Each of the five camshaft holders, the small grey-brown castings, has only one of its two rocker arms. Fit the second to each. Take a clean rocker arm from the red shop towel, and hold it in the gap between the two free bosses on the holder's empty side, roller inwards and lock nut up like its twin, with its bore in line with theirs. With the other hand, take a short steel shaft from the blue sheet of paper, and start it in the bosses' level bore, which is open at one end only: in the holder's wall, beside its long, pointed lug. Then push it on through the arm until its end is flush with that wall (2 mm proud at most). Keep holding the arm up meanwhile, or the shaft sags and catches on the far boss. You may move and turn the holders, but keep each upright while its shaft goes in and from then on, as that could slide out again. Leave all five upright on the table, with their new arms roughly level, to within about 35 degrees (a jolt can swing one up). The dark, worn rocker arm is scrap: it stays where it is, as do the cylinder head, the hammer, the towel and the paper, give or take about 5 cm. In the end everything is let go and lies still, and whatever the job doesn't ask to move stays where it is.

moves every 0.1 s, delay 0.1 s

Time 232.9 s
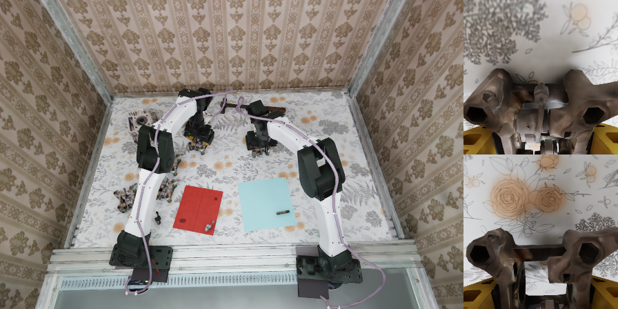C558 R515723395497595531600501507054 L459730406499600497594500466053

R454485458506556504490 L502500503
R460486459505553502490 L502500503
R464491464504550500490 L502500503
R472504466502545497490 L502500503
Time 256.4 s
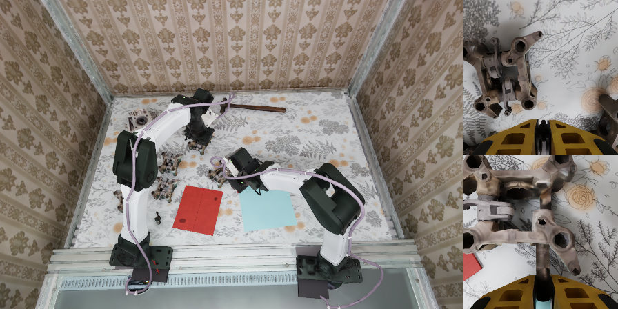C558 R495728362464586536570499571009 L466714395509598516587500451006

hold
hold
hold
R499500501
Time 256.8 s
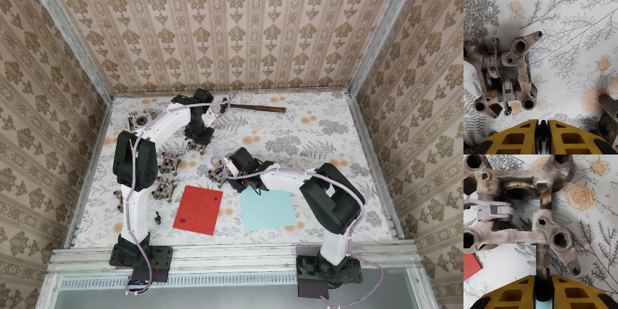C558 R495728362463586536570500572009 L466714395509598516587500451006

R497501503500501500492
R496500505
R494501506
R494501506
R494501506
R495501505
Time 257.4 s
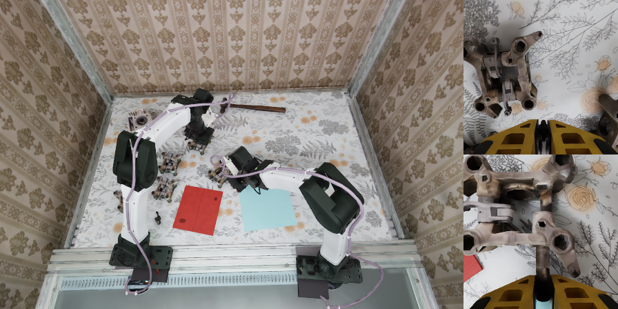C558 R495728362464586535570500572009 L466714395509598516587500451006

R495501505
R496501505
R496501504
R498501503
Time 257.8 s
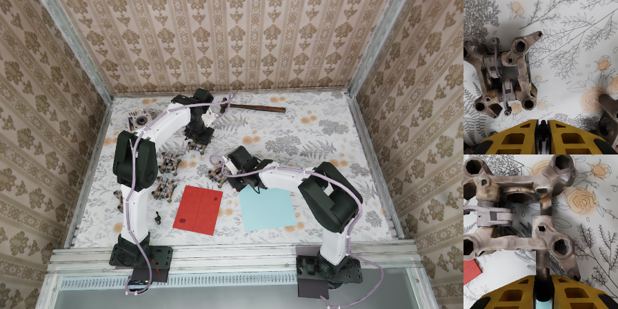C558 R494728363464586535570500572009 L466714395509598516587500451006

R498500503
R499500503
R499500503
R500500502
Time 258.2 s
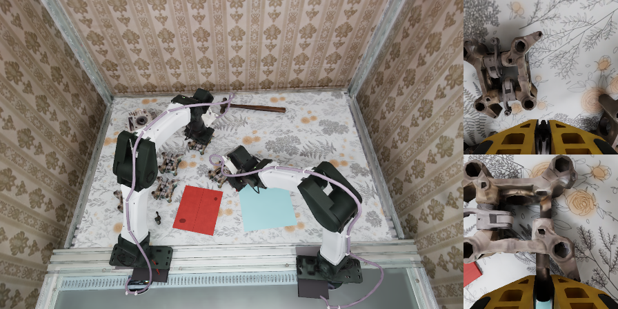C558 R494728363464586535570500572009 L466714395509598516587500451006

R500500502
hold
hold
hold
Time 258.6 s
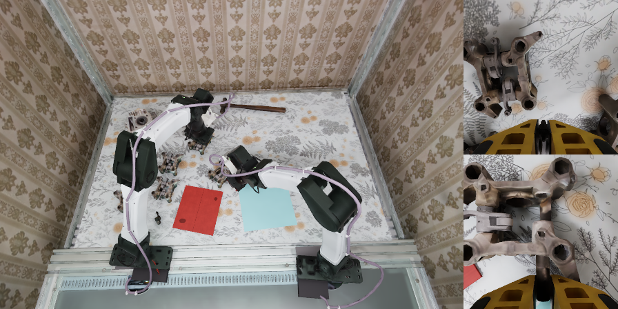C558 R494728364463586536570500571009 L466714395509598516587500451006

hold
R500500500500500501514
R500500500500500500505
hold
R502500501
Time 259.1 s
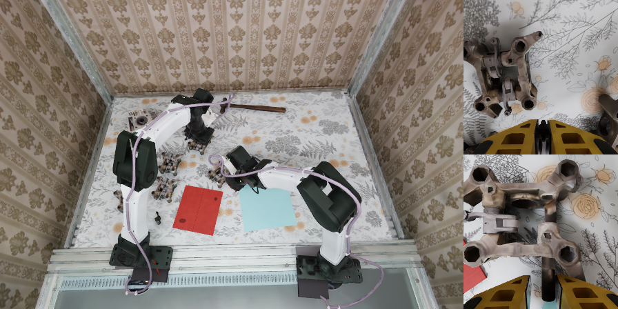C558 R493728363463586535570501572015 L466714395509598516587500451006

R502499500
R502498499
R504493497
R506489495
R506483496502501501500 L504500498500502499494
R507477497504502503500 L508500495500505499494
R509475497514508510500 L519501487500510499494
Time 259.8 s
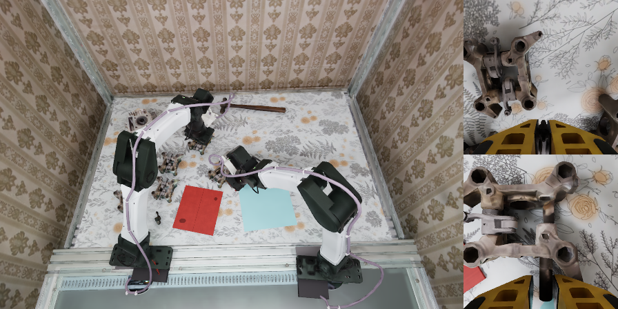C558 R493726363462585536570501571014 L466714395509598515587500451006

R510476496523513517500 L530500479501516499494
R513481494531518523500 L539501474501519499494
R507478495537520529500 L542501474502520498494
R500476501538519530500 L539504479502516497494
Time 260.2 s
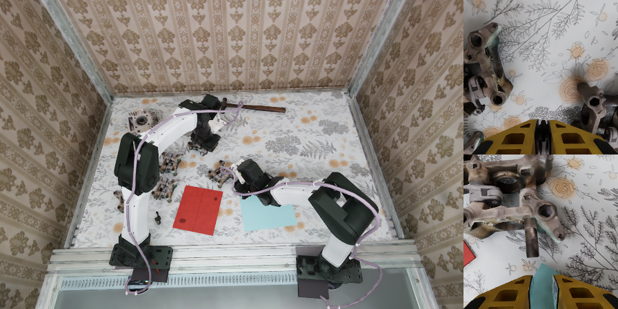C558 R502730357460572556579496561014 L475715386509599513578500438006

R495472508538519531500 L534507483502513497494
R492475513533517527500 L529509487502508497494
R495481510527514523500 L527510490502505497494
R497480508520510518500 L523509492502503497494
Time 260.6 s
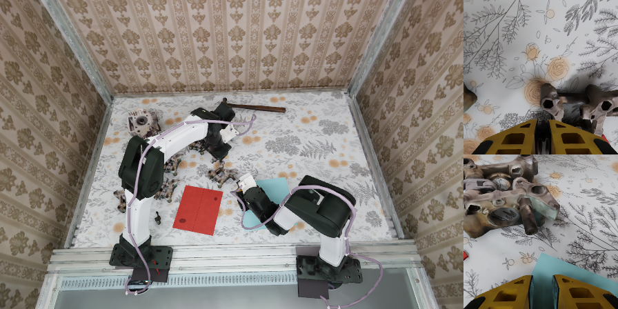C558 R502733357458547578587496549014 L484717380511599511571500430006

R498481505515507514500 L520509495502501497494
R498481503511505510500 L514508498
R499486500507503506500 L511506500
R500490498504502504500 L508504502
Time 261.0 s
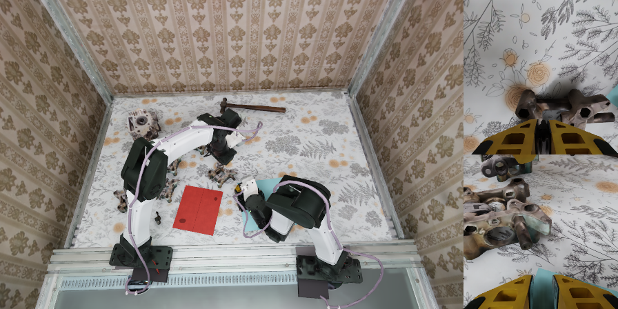C558 R501730359459534585590499544014 L487719377512599512570500428006

R501493498503501502500 L507504502
R501496497 L507503502
R501497496 L506503502
R501499496 L506502502
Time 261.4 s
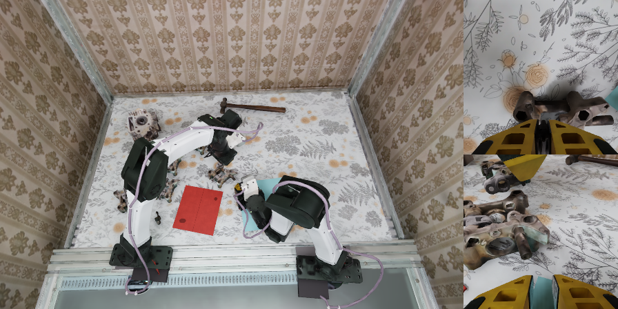C558 R501728359459531586590500543014 L488719377512599512570500429006

R501500497 L506502503
L505503502
L504503501
L502503501
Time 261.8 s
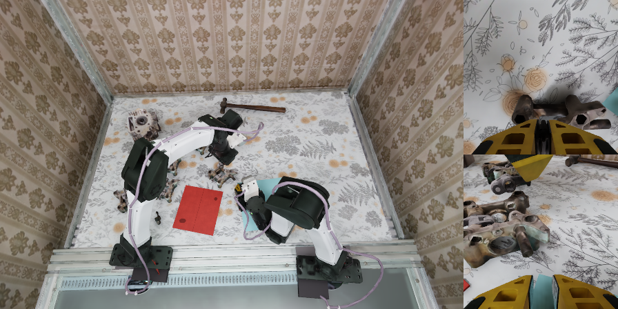C558 R501728358459531586590500543014 L489719378514598514571500429006

L501503500
L500503500
L499503499
L499503499
L499503499
L500503499
L500503499
L499503499
L499503499
R498501501500500500486 L501505499498501502494
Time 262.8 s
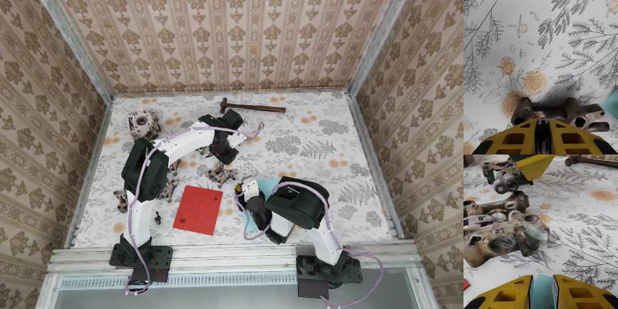C558 R501728358459531586590500543014 L489719378514598514571500429006

R497502502500500500486 L502506498498501502494
R496502503 L503507498497501503494
R494500505 L504505498497501503494
R493498506 L504503498497500503494
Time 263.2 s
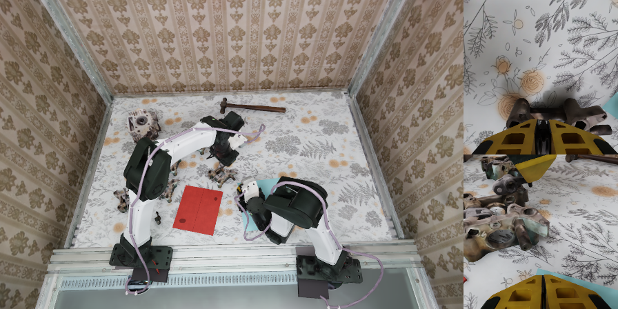C558 R502730358460532586590499543000 L490722378512599512570500429006

R491497507 L504501498498500503494
R493496506 L502499498498500502494
R494496506 L500499498
R495496505 L499498499
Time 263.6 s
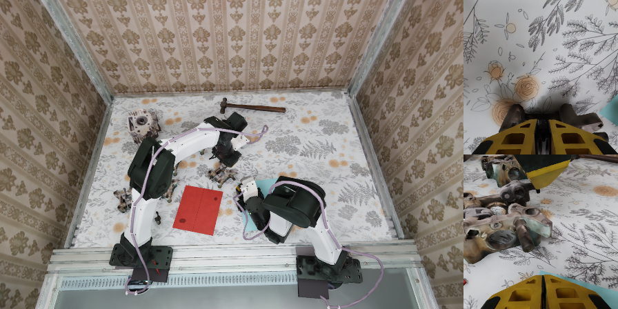C558 R501730358460532586590500543000 L491723377512599511570500428006

R495496505 L499497500
R495496505 L499497500
R495496505 L499497500
R496497504 L498498500
R499499502 L498499499
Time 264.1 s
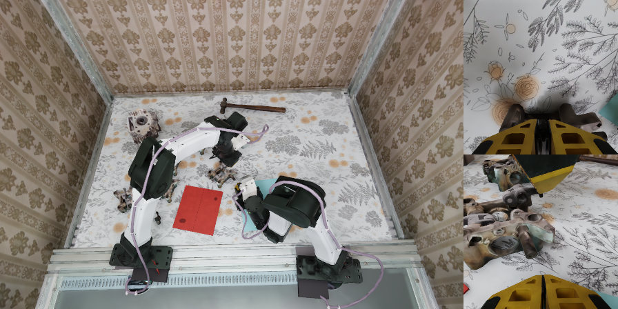C558 R499729359459530586590501543000 L491722377511599510570500428006

hold
hold
hold
hold
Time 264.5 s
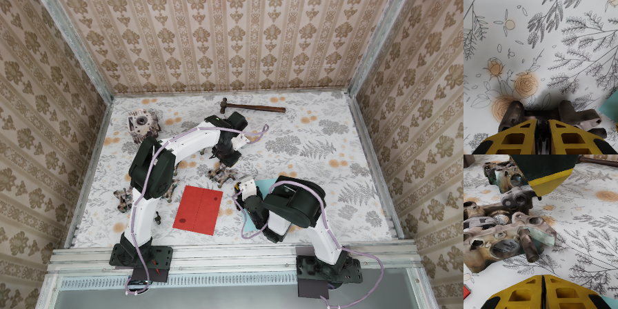C558 R499729359459530586590501543000 L491722377511599509570499428006

R499501501 L500500500500502501494
R497500503 L499501499500504501494
R496500504 L499502499499504501494
R496501504 L498504498499504502494
R498503503 L498507498498504503494
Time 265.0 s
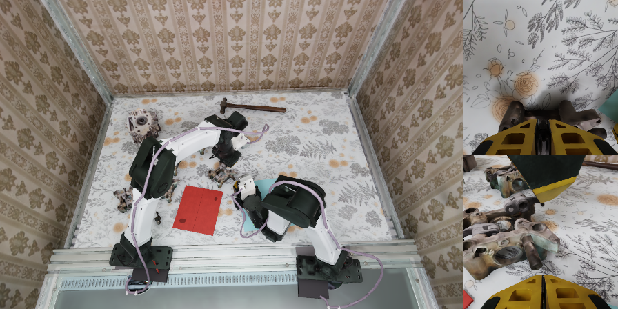C558 R498727360458529586590502543000 L491723377510599509570499428006

R499505503498499498500 L498508498497504503494
R500505502498499498500 L499506498498504503494
R500505502498499498500 L498504498499503502494
R501505501498499497500 L499501498499503501494
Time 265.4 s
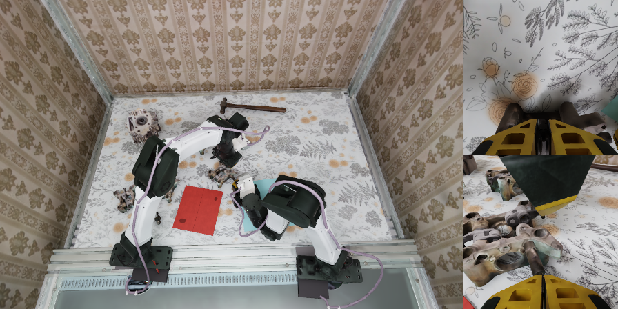C558 R497727361459528587590502543000 L491725377508600506569499428006

R501505501498500497500 L499500499500503501494
R502505501498500498500 L499500499500503501494
R501504501 L499500499500503501494
R501503501
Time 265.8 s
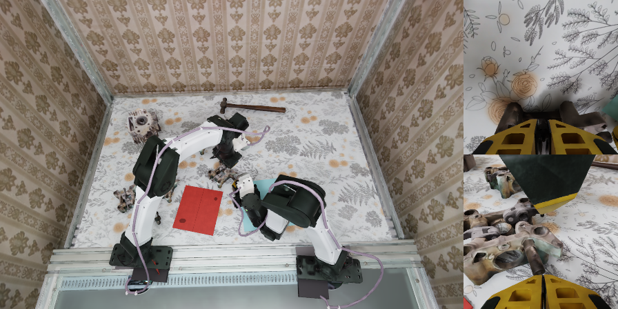C558 R497728361459530586591501542000 L490725376508600506568499427006

hold
hold
hold
hold
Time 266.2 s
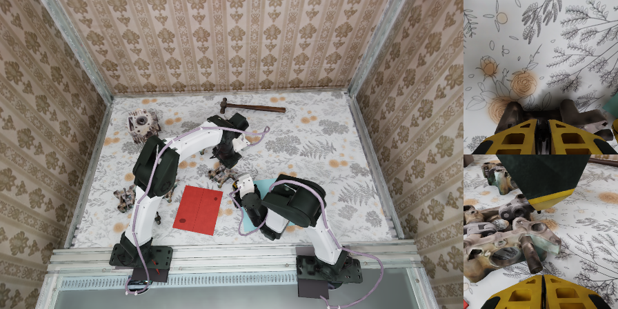C558 R497729361459531586590500543000 L490725376507600506567499426006

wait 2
L500503500499499500494
L499506499499499501494
L499506499
L499507499499498501494
L499507499498498501494
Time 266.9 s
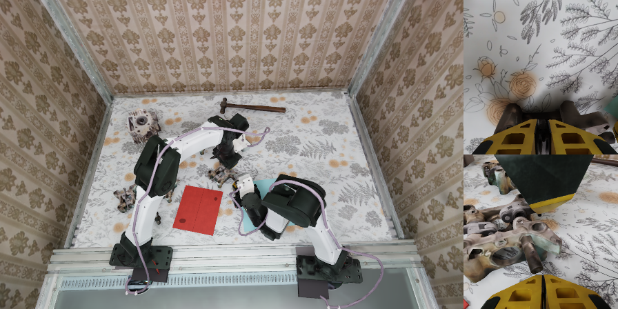C558 R497729361459531586590500543000 L490726376507600505567499426006

L499506499
L499504499
hold
hold
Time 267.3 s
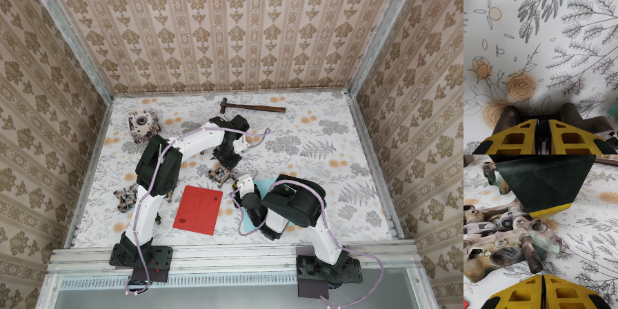C558 R497729361459531586590500543000 L490728376506600504567499426006

hold
L499500500499496501494
L499500500498495502494
L499500500498496501494
L499501500498497501494
L498502498
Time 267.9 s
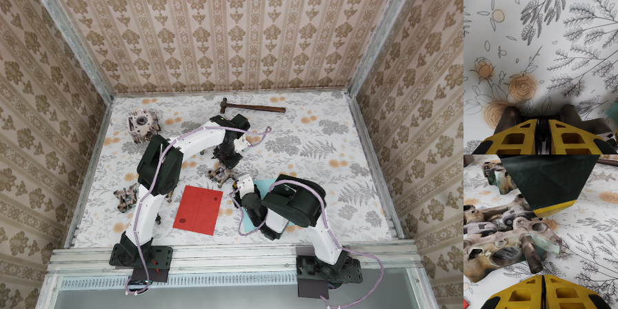C558 R497729361459531586590500543000 L490727376505600503569499427006

L498502499
L498502499
L498502499
L498501499
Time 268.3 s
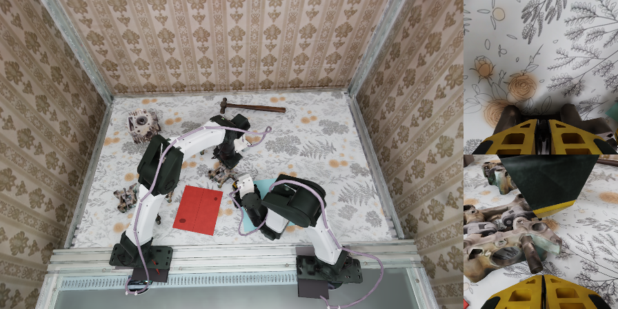C558 R497729361459531586590500543000 L490727376505600503569499428006

L499501499
L499501498
L499501498
L499501499
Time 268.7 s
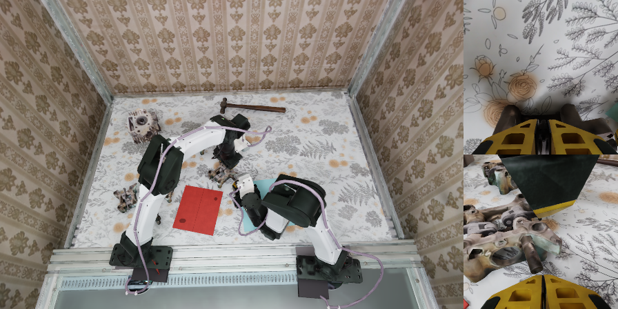C558 R497729361459531586590500543000 L490727376504600503570499428006

L499501498
L499501498
L499503498499503501494
L498504499498505502494
L498504499498505502494
L500501500499504501494
L502499501500504500494
L502499501500504499494
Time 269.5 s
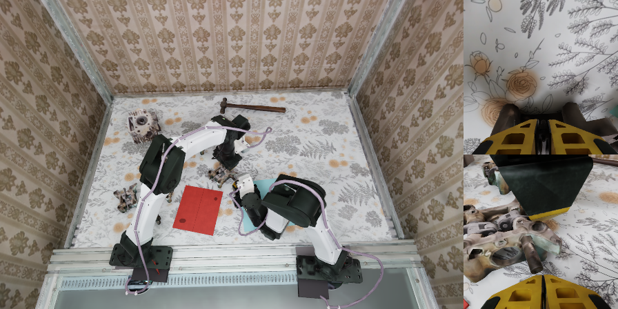C558 R497729361459531586590500543000 L489729375502600500569499428006

L502499502501504499494
L502498501501503499494
L503498501
L502499502
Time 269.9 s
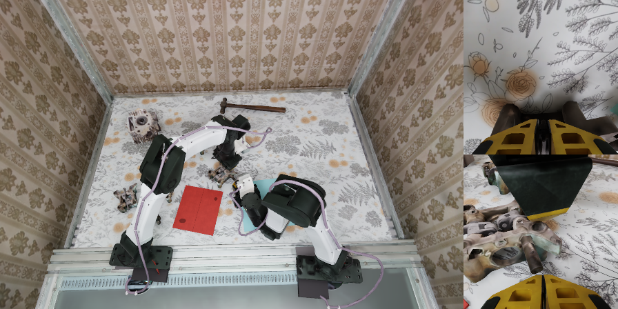C558 R497729361459531586590500543000 L489729375502600500567499426006

L502499502
L502499502
L502498502
L502499502
L502499502
L502498502500499500494
L502498502499497501494
L502498502499497501494
L499499500499497501494
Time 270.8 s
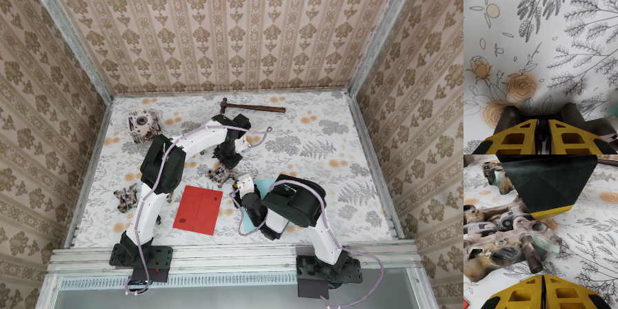C558 R497729361459531586590500543000 L491728377503600501567499426006

L496502497498497502494
L495502496498497502494
L496502496498497502494
L496502496498498502494
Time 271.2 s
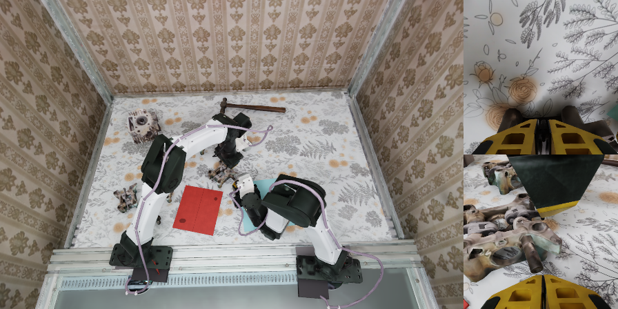C558 R497729361459531586590500543000 L491728377502600500567498426006

L497502497498498502494
L498502498
hold
hold
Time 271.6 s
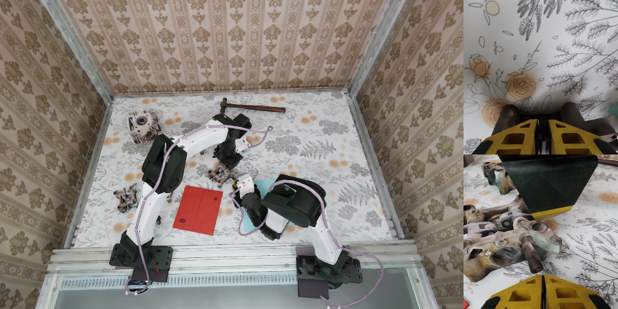C558 R497729361459531586590500543000 L490729376501600498568498427006

L500498501
L500498501
L501499501
hold
L500499501500500500494
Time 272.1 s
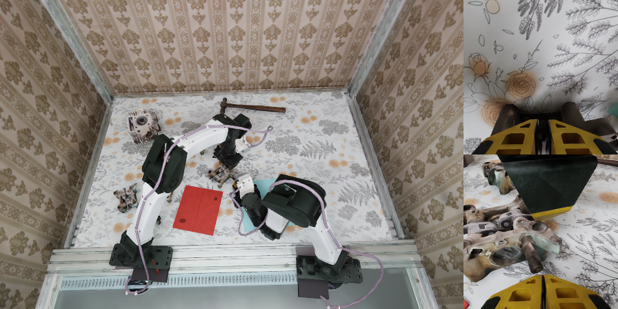C558 R497729361459531586590500543000 L490728376501600498569498427006

L500500500498499501494
hold
hold
L498502497
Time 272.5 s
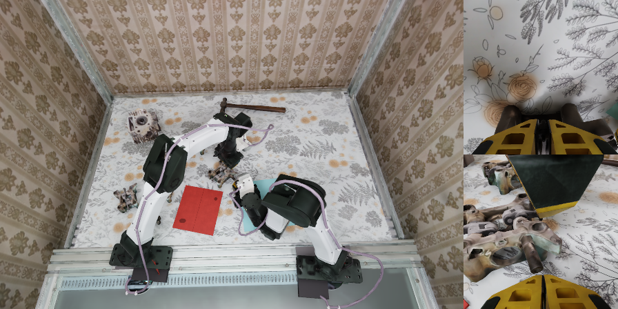C558 R497729361459531586590500543000 L490728376500600498569498428006

L499502498
L499502499
hold
hold
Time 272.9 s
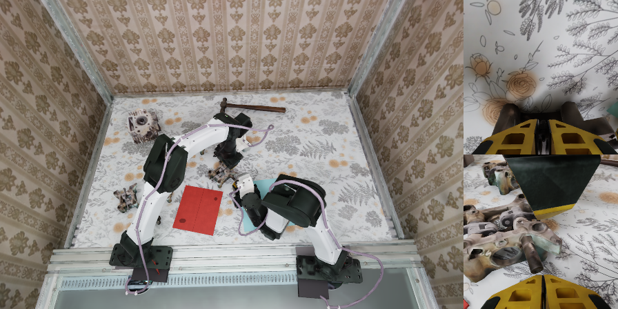C558 R497729361459531586590500543000 L490728376500600497569498428006

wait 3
R498499502
R496499504
R495499505
R495500505
R495503505
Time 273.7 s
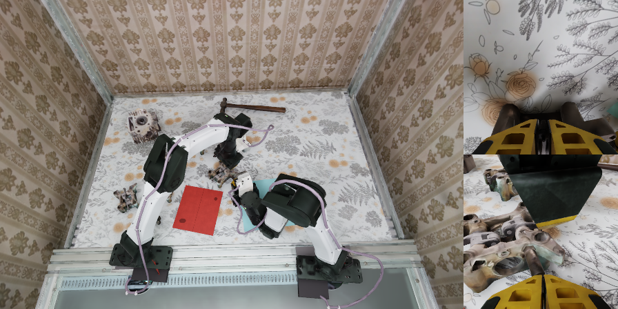C558 R496727363459529587591502542000 L490728376500600497569498428006

R495505504498499497500
R495507504498499496500
R496510503497499495500
R499513501496499495500
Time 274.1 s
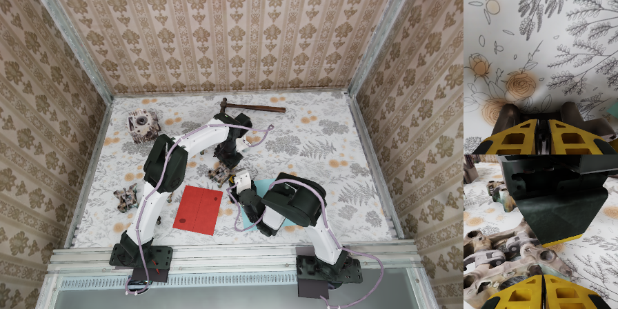C558 R493725365458526587591504542000 L490728376500600497569498428006

R501514499496499494500
R502515498496499494500
R502515498496499494500
R502515498496499494500
R502516497496499494500
R502515497496499494500
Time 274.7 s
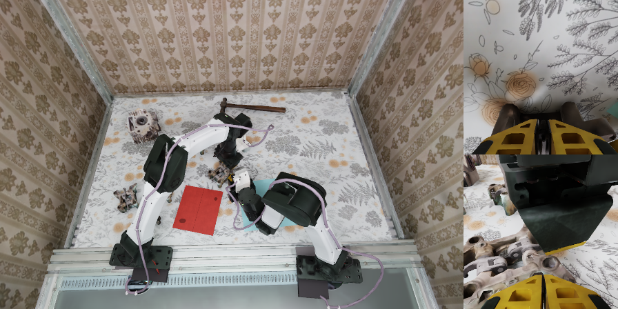C558 R493724366458526587590504542000 L490728376500600497569498428006

R503515497496499494500
R503515497496499494500
R503514497496499494500
R502513497497499495500
R503513497497500495500
R503512497497500496500
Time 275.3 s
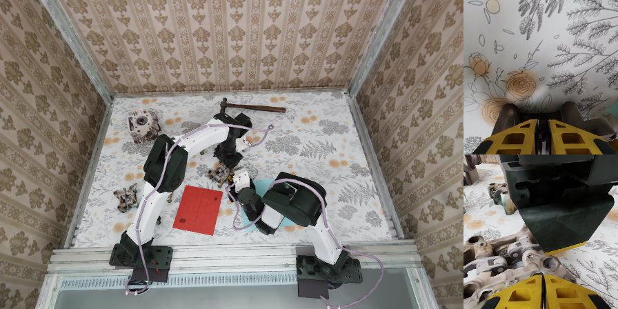C558 R493724366458526587590503543000 L490728376500600497569498428006

R503512497497500496500
R503512497497500496500
R503512497497500496500
R503512497497500496500
R503512497497500496500
R503512497497500496500
R503512497497500496500
R506510494497500496500
R509508491497500496500
R511506489497500496500
R514505486497500496500
R514497486
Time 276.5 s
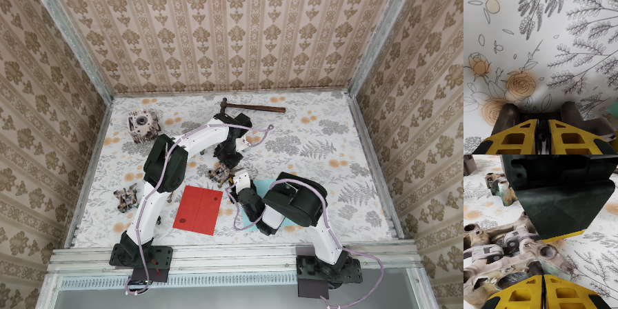C558 R497731363461536584590497543000 L490728376500600497569498428006

R509480490503500504500
R502472494506500508500
R498475498506501509500
R497482500506501508500
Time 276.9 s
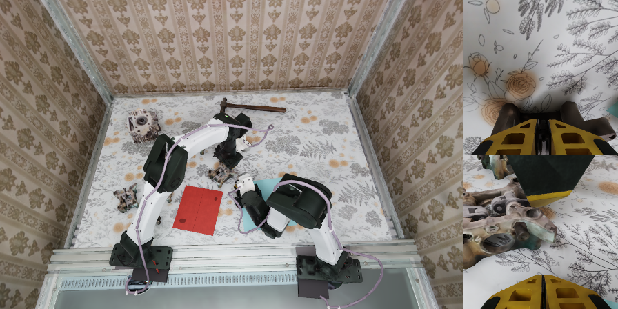C558 R499731361461538584590496543000 L490728376500600497569498428006

R497485501506501508500
R497487501506501508500
R497490500506501508500
R496490501507501509500
R495484502507501510500
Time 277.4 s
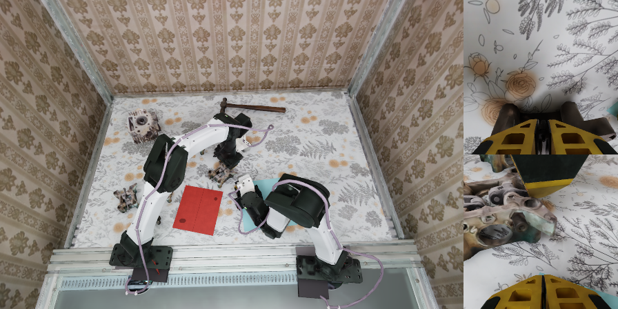C558 R499733361461539584590496543000 L490728376500600497569498428006

R496483502507501509500
R496484501506501508500
R496484501506501508500
R496483501506501508500
R496484501506501508500
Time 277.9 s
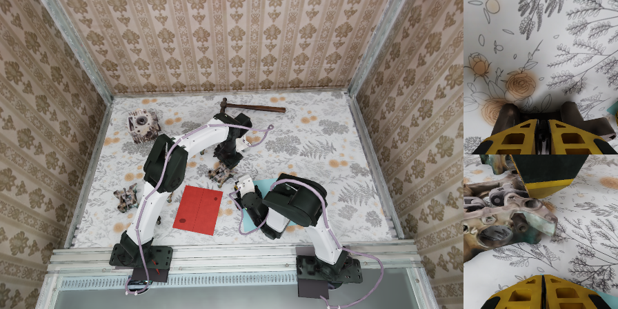C558 R499733361461538584590496543000 L490728376500600497569498428006

R497484501506501508500
R497484501506500508500
R497484501505500507500
R496485502504500506500
